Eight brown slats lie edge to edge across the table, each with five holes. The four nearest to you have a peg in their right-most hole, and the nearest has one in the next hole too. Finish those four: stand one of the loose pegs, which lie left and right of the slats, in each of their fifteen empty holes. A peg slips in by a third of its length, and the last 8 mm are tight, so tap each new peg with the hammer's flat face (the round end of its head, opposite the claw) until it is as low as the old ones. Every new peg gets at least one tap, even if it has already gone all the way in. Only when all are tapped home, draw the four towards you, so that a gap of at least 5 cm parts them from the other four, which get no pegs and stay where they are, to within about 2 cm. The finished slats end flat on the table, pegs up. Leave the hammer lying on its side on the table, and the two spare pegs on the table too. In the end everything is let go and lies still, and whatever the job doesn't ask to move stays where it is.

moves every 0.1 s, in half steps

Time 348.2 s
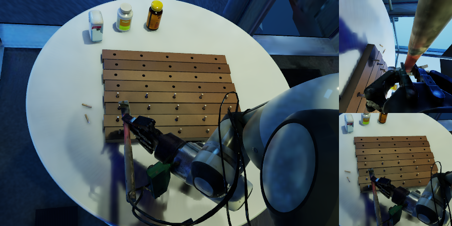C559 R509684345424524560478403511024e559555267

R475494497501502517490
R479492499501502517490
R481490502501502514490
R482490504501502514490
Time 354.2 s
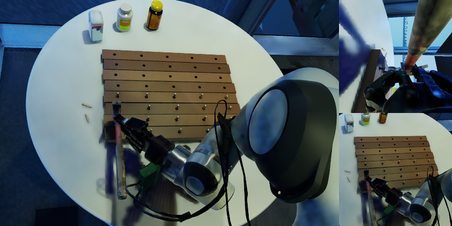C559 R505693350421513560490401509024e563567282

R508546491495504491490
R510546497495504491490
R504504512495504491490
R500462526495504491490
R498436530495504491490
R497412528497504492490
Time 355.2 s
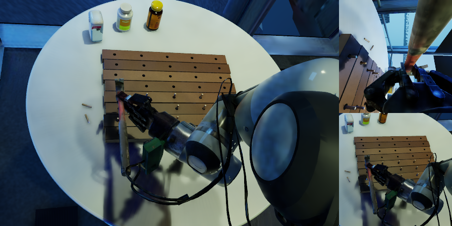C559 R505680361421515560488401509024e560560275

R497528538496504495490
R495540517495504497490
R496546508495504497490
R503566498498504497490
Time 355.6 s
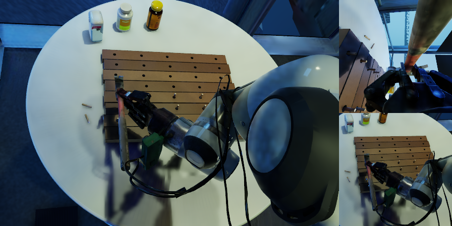C559 R504683363421516559488401511024e560563278

R507582489499504496490
R512594480501504494490
R514598476
R514570486
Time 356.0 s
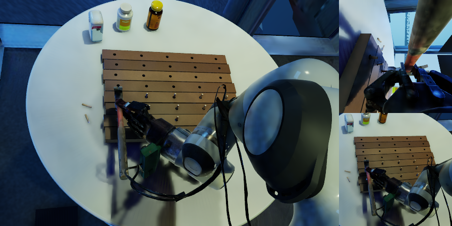C559 R505691361421515560489401510024e562568283

R515558490
R510552487497502492490
R506548485497502492490
R505546491497502492490
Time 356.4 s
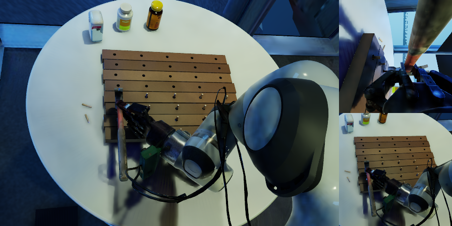C559 R505692361421514560490401509024e563569284

R506546495497502492490
R503504510497502492490
R497462525497502492490
R495438527495502491490
R493414523497502492490
R490428529497502492490
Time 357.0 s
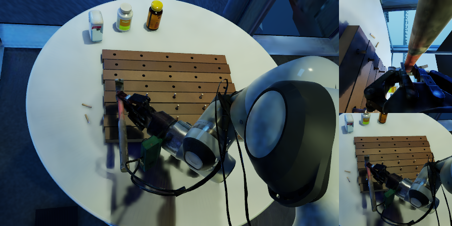C559 R505685365421514560489401509024e561566281

R490452529495502494490
R488480527495504494490
R488498527495504494490
R491504527496504495490
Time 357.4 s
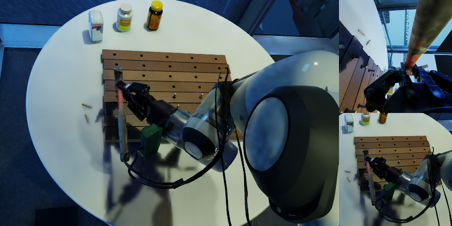C559 R503680369421515559488401509024e559563278

R492506529496504495490
R492508529496504495490
R492510529496506495490
R491512527496504498490
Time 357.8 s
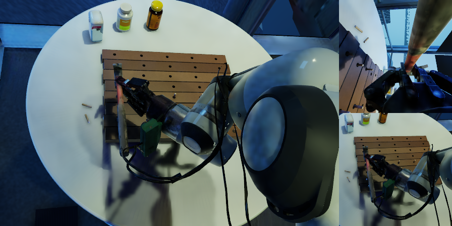C559 R503680372421516559487401509024e559563279

R491512525496506498490
R493512521496506498490
R495512517498506497490
R497512512498506497490
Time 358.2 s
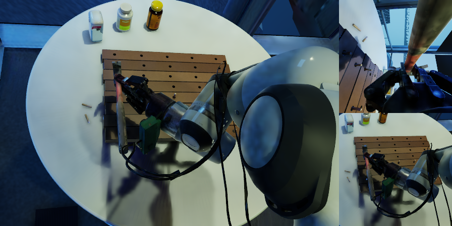C559 R502680373421515559488401509024e559564280

R497510512498506497490
R497510510496506495490
R497510510496506495490
R496506508
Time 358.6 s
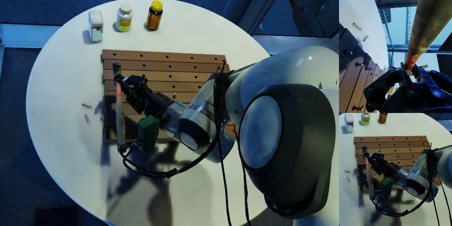C559 R502681374422517560487401511024e559564280

R499504506
R502502503
R504502502
R503500500
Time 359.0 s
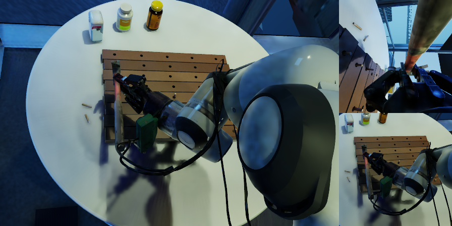C559 R501681375423518561486402512024e558564280

R503500500
hold
hold
hold
hold
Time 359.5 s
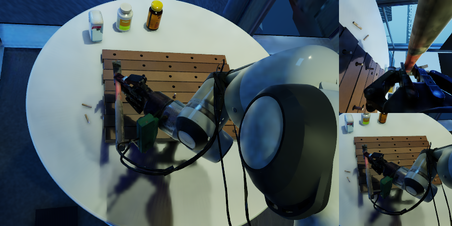C559 R502681375423518561486402512024e559564280

hold
R499518498
R499534498
R503560490
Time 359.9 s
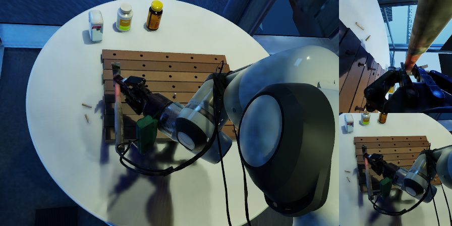C559 R501683374423519561485402511024e559565281

R506580482
R511588476
R515586473
R515558483502500506490
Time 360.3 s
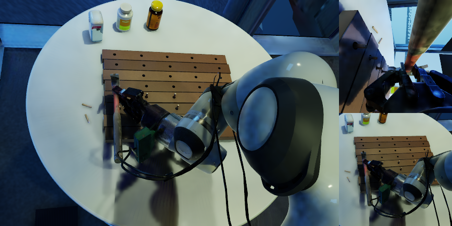C559 R502692372423517561486401510024e562571286

R518552484
R512548483
R508544478495498497490
R508544484495498497490
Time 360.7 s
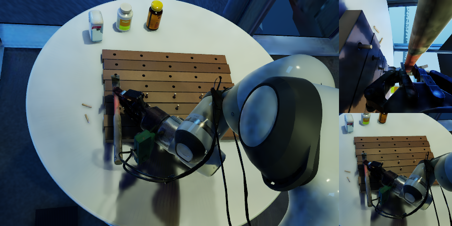C559 R502693371423514562488401508024e563572287

R510544490493498495490
R504502505492498496490
R499460518492498496490
R498434520492498496490
R494410518495498497490
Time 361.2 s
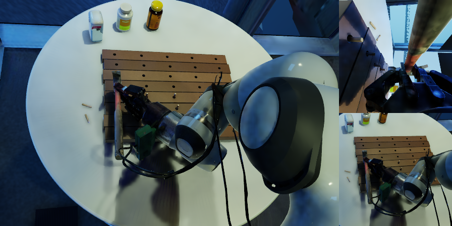C559 R502690375423516562487401509024e562571286

R512422483
R534446450494498499490
R547472427494498499490
R560486412493498501490
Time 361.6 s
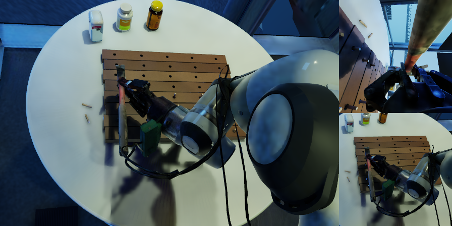C559 R506683372424518562485402510024e562565280

R567486407494496502490
R561478413498496504490
R560474412501496504490
R559470410501496504490
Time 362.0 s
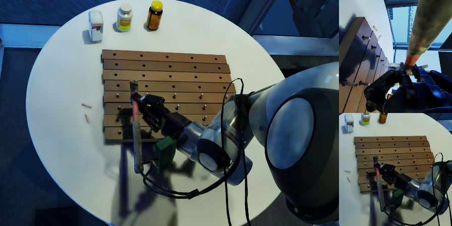C559 R516685362424519562485402512024e565562276

R553470415501496504490
R553470412
R556470410502496503490
R551470416502496503490
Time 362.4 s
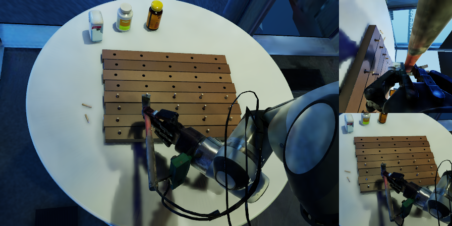C559 R525685352424520562485402513024e568559271

R534478437504496505490
R515488458504496505490
R500496472504496505490
R493502478504494505490
